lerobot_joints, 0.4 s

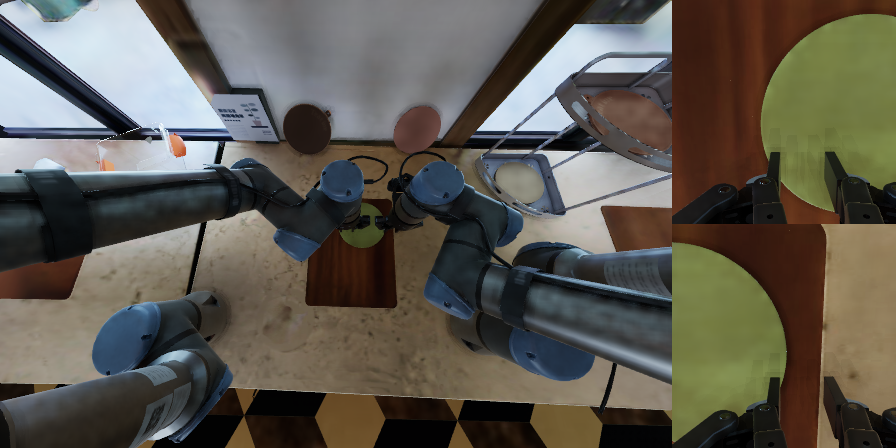R joints -29 -89 -143 -38 90 61, 274 -168 32, 0 1 -100, 0 -100 -1, 31. L joints -130 -106 -123 -39 87 -41, 274 -26 33, 0 -7 -100, 0 -100 7, 32. Camera 106 1 645, 28 1 -96, 2 -100 -1
{"right_j1.pos": -28.6, "right_j2.pos": -88.7, "right_j3.pos": -143.1, "right_j4.pos": -37.6, "right_j5.pos": 90.3, "right_j6.pos": 60.5, "right_grip.pos": 36, "left_j1.pos": -130.2, "left_j2.pos": -105.8, "left_j3.pos": -123.1, "left_j4.pos": -38.7, "left_j5.pos": 87.3, "left_j6.pos": -40.9, "left_grip.pos": 36}

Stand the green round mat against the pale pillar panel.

{"right_j1.pos": -30.4, "right_j2.pos": -93.4, "right_j3.pos": -138.6, "right_j4.pos": -37.3, "right_j5.pos": 90.3, "right_j6.pos": 58.7, "right_grip.pos": 36, "left_j1.pos": -126.5, "left_j2.pos": -105.4, "left_j3.pos": -123.6, "left_j4.pos": -38.7, "left_j5.pos": 87.1, "left_j6.pos": -37.2, "left_grip.pos": 36}
